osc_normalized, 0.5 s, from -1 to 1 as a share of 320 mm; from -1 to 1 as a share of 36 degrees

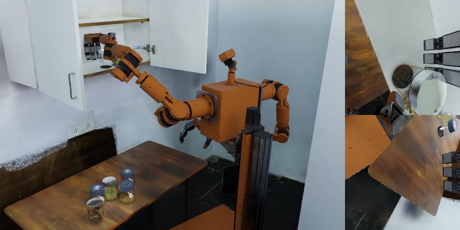R 344 -52 165, -14 10 -98, -99 -5 14, 114, tips -129 -30 147, -224 -160 112, -204 -195 107, -176 -221 96. L 691 457 775, -12 -16 -98, 73 66 -20, 79, tips -130 51 136, -173 143 128, -147 169 126, -118 191 115. Base. Head 28 33. Camera -1217 1280 1128, 77 -54 -34, -58 -82 0

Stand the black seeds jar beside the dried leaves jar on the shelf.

[0.000, 0.000, 0.000, 0.000, 0.000, 0.000, -1.00, 0.000, 0.000, 0.000, 0.000, 0.000, 0.000, 0.000, 0.000, 0.000, 0.000, 0.000, 0.000, -0.017, 0.022, 0.016, -0.009, 0.005, -0.014, -0.46, 0.001, -0.009, 0.006, -0.027, 0.022, -0.011, -0.033, 0.030, -0.010, -0.030, 0.030, -0.009, 0.000, 0.000, 0.000, 0.000, 0.000]
